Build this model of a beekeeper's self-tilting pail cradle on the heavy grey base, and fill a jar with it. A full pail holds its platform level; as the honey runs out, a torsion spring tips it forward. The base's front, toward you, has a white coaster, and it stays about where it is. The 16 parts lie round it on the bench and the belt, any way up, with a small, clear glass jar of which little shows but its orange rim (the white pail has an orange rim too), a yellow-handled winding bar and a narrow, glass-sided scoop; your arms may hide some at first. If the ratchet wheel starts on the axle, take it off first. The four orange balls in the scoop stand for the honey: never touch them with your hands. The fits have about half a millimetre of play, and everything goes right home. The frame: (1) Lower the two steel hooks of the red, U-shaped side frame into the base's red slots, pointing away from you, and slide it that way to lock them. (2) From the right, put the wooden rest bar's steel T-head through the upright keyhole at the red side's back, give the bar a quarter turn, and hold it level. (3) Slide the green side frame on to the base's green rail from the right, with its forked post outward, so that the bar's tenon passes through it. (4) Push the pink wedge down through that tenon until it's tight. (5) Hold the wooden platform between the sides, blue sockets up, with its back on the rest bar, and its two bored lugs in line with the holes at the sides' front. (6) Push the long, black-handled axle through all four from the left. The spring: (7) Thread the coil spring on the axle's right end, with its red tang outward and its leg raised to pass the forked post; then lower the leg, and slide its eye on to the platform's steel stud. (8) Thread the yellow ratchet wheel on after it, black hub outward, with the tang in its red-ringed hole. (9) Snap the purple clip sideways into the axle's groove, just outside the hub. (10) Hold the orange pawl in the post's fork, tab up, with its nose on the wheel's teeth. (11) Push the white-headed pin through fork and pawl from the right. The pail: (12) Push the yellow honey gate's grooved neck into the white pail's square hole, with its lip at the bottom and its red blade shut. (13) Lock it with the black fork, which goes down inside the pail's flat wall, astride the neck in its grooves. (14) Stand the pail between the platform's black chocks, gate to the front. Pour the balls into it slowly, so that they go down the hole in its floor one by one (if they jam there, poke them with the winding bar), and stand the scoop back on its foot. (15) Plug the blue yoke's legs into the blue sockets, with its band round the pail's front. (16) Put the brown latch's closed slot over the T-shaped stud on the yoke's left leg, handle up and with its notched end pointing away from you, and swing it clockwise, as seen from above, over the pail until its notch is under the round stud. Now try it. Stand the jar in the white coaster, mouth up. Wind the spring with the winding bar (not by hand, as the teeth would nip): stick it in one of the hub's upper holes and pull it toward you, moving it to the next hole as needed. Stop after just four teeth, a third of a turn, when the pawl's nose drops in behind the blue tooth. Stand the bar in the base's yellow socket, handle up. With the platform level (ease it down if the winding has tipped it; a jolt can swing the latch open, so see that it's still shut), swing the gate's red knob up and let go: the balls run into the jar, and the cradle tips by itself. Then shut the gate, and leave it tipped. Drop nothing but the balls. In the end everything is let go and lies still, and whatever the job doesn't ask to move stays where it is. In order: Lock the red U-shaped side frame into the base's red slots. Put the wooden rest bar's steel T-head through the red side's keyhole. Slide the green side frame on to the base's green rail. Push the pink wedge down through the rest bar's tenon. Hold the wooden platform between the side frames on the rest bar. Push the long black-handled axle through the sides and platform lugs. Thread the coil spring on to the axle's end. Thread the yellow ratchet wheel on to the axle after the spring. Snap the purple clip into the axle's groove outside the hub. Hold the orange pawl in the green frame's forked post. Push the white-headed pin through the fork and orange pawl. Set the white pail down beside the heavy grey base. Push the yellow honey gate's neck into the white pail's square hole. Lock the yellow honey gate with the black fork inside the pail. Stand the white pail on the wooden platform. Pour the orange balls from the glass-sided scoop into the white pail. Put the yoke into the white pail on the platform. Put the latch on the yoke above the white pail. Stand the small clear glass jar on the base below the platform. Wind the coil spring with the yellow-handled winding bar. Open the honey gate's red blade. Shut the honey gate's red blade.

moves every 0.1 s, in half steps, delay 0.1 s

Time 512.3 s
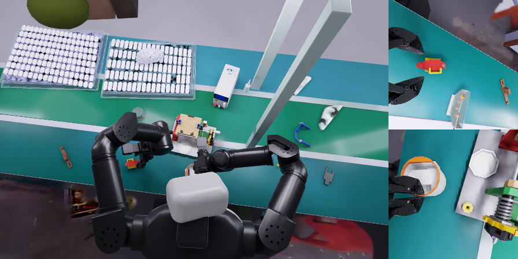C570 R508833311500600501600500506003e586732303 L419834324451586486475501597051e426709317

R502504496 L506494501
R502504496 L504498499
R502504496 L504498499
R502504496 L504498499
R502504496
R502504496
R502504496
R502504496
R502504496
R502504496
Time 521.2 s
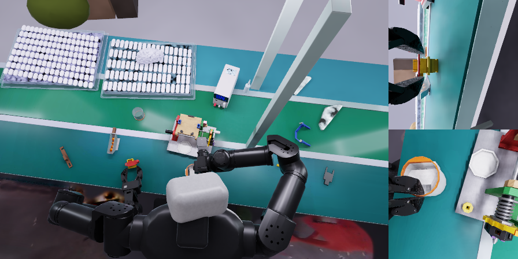C570 R508833311500600501600500506003e586732303 L412841319480552583403500477051e376747258

R502504496 L496506514
R502504496 L496504511503500500460
R502504496 L497500505503500500460
R502504496 L498500501500500500460
R502504496 L499500498500500500465
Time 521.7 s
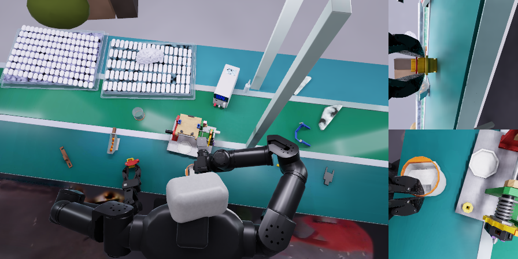C570 R508833311500600501600500506003e586732303 L412842321480551584403500477036e376748259

R502504496 L499500498500500500465
R502504496 L499500498500500500465
R502504496 L499488498
R502504496 L499476498
R502504496 L496468501
R502504496 L496468501
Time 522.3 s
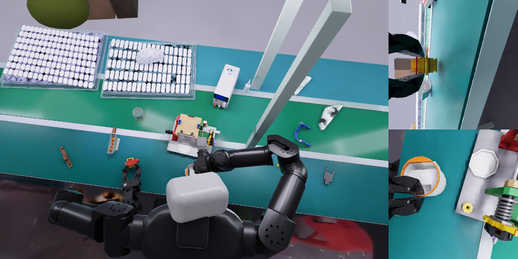C570 R508833311500600501600500506003e586732303 L412839321481551584403501477036e375746258

R502504496 L497470500
R502504496 L499470498
R502504496 L496468498
R502504496 L496468498
R502504496 L496482498
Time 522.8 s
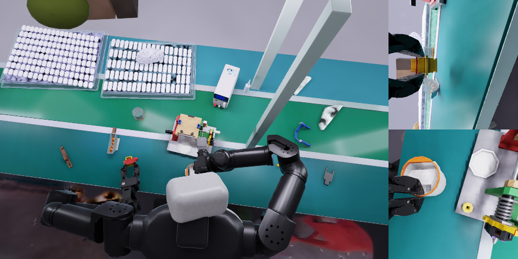C570 R508833311500600501600500506003e586732303 L412832321481551584403501477036e372741257

R502504496 L499494498
R502504496
R502504496
R502504496
R502504496
R502504496
R502504496
R502504496
R502504496
R502504496
R502504496
R502504496
R502504496
R502504496 Le500500500
R502504496 L501500504497494497490e502502499
R502504496 L506502508494486492490e502506499
R502504496 L512502511491480486490e503510497
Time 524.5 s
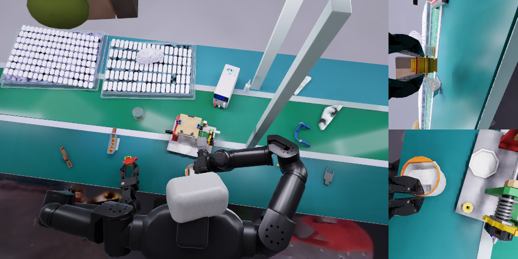C570 R508833311500600501600500506003e586732303 L411830321478553582403501474036e371739256

R502504496 L522504511488476479490e505514496
R502504496 L528504509486472476490e505514493
R502504496 L538500505483472473490e507516492
R502504496 L547498501480472469490e505516491
R502504496 L553494496479472468490e507516489
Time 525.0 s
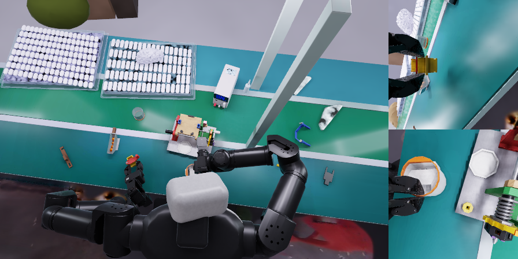C570 R508833311500600501600500506003e586732303 L417832321472569567414513451036e372742255

R502504496 L559488491478474466490e506516488
R502504496 L564482487480478465490e504512486
R502504496 L566476486481482467490e503510485
R502504496 L565474481480486469490e502510483
R502504496 L561470484483490470490e502508483
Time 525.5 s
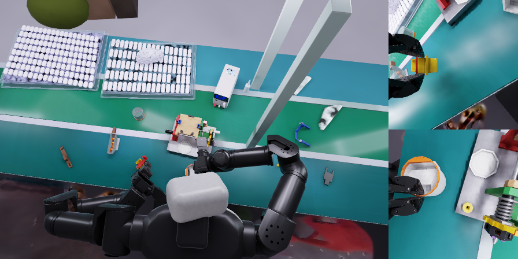C570 R508833311500600501600500506003e586732303 L431830317483587546430522432036e373745252

R502504496 L554470484486492473490e500504484
R502504496 L544470488488494479490e501504489
R502504496 L532476489492496483490e501504492
R502504496 L520484496497498490490e501504494
R502504496 L507494499e502504499
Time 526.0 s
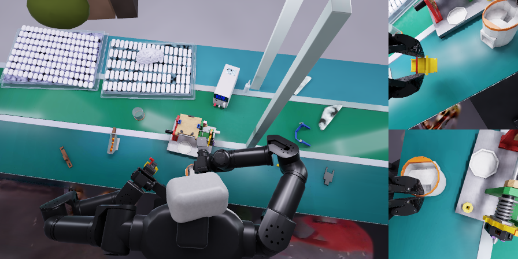C570 R508833311500600501600500506003e586732303 L442824313498594535439526425036e373746249

R502504496
R502504496
R502504496
R502504496
R502504496
R502504496
R502504496
R502504496
R502504496
R502504496
R502504496
R502504496
R502504496
R502504496 L507506499497496497490e506514498
R502504496 L524522498490486488490e519536492
R502504496 L544544498481474474490e536560484
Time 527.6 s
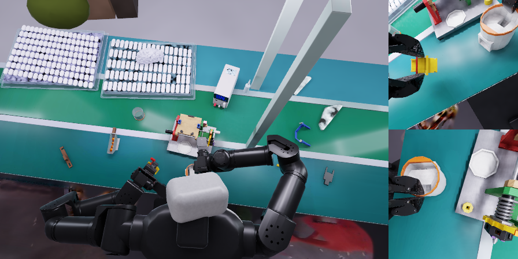C570 R508833311500600501600500506003e586732303 L445825312501595531443526422036e376750247

R502504496 L564556500473464463490e553578473
R502504496 L576560498466454455490e569588465
R502504496 L584554499464448449490e578586457
R502504496 L583546495463448448490e583576453
R502504496 L575534494465452454490e578560457
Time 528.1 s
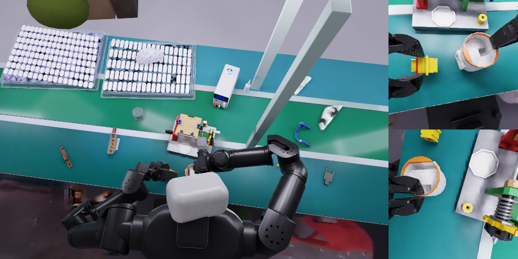C570 R508833311500600501600500506003e586732303 L464838310530595510481516403036e389766241

R502504496 L557524495470460463490e566544464
R502504496 L534514498481474477490e542526476
R502504496 L508508501492488491490e517510489
R502504496 L500504500
R502504496 L497502500
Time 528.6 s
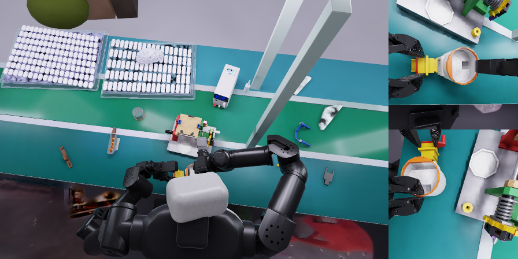C570 R508833311500600501600500506003e586732303 L474841309550587503507500400036e401775234

R502504496
R502504496
R502504496
R502504496
R502504496
R502504496
R502504496
R502504496
R502504496
R502504496
R502504496
R502504496 L499504498
R502504496 L500506497501498502490
R502504496 L500508497
R502504496 L503504495503498500490
R502504496 L507500497
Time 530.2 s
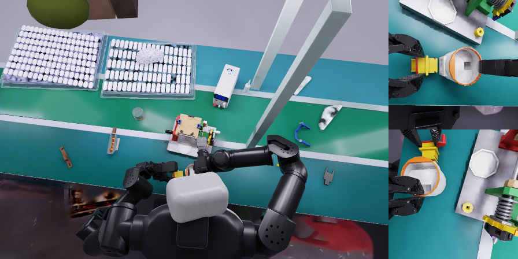C570 R508833311500600501600500506003e586732303 L473843308549587504508501400036e401775233

R502504496 L512498498
R502504496 L513498500
R502504496 L513498500
R502504496 L508498501
R502504496 L506498501
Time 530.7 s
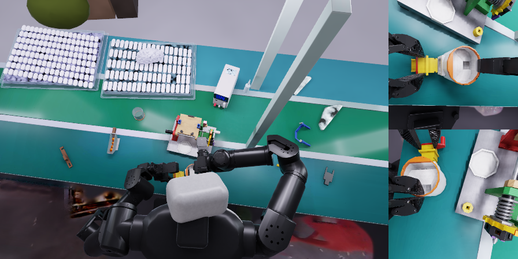C570 R508833311500600501600500506003e586732303 L475843308549587505509501400036e402775233

R502504496
R502504496
R502504496
R502504496
R502504496
R502504496
R502504496
R502504496
R502504496
R502504496
R502504496
R502504496 L503500500
R502504496 L506500501
R502504496 L506500501
R502504496 L506500501
R502504496 L506502501
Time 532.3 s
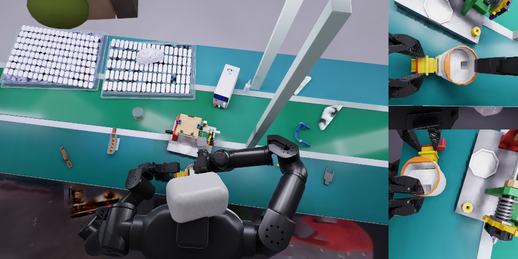C570 R508833311500600501600500506003e586732303 L476843308549587505508501400036e403776233

R502504496 L504502499
R502504496 L504502499
R502504496 L507502499
R502504496 L506502501
R502504496 L507500499
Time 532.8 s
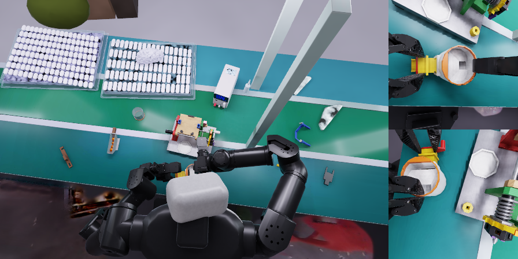C570 R508833311500600501600500506003e586732303 L478843308549587505508501400036e403776234

R502504496 L506500501
R502504496 L506500501
R502504496
R502504496
R502504496
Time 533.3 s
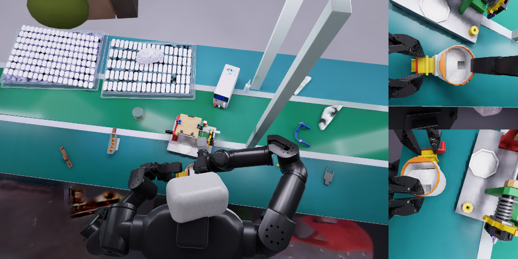C570 R508833311500600501600500506003e586732303 L479843308549587505508501400036e404777234

R502504496
R502504496
R502504496
R502504496
R502504496
R502504496
R502504496
R502504496
R502504496
R502504496
R502504496 L503500500
R502504496 L506500501
R502504496 L508500501
R502504496 L508500501
R502504496 L508500501
R502504496 L504500499
R502504496 L504500499
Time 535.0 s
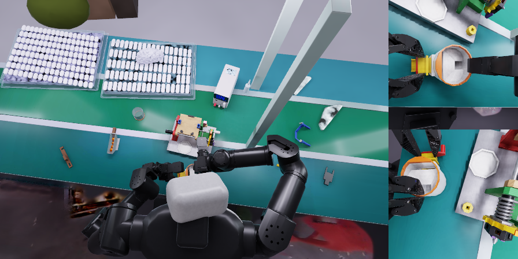C570 R508833311500600501600500506003e586732303 L481843308549587505508501400036e405777235

R502504496 L506500501
R502504496 L508500501
R502504496 L508500501
R502504496 L507500499
R502504496 L504500499
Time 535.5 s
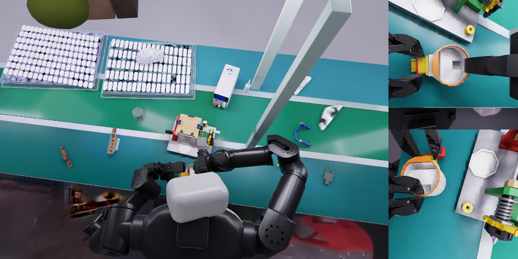C570 R508833311500600501600500506003e586732303 L482843308549587505508501400036e406778235

R502504496 L503500500
R502504496
R502504496
R502504496
R502504496
R502504496
R502504496
R502504496
R502504496
R502504496
R502504496
R502504496
R502504496
R500502497
R500502500
R502502499500500500514 L503500500500500500514
R502502499500500500509 L502500499500500500509
R500500497500500500507 L502500499500500500508
L496502498
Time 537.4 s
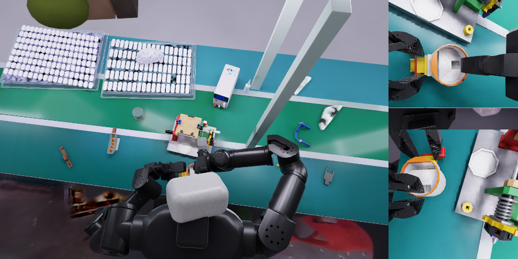C570 R508834311500600501600499505011e586732303 L483843309549587505508501400042e407778236

L496502498
L496502498
L496502498
R500492500 L490490498
R500482500 L484480500
R498476501 L478474502
R498476504 L479476499
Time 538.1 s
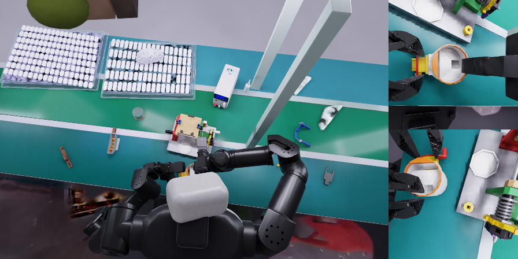C570 R508832310501600501600499506011e586731303 L482840308549587505508501400043e406778235

R500476503 L480476498
R500476503 L482476499
R498486501 L488486502
R498494504 L493496501
Re498490504 L494500499
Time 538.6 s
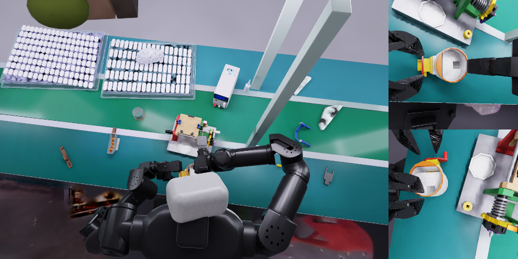C570 R508828310501600501600499506011e587729304 L479835308549587505508502400043e403776235

L494500499
hold
hold
hold
hold
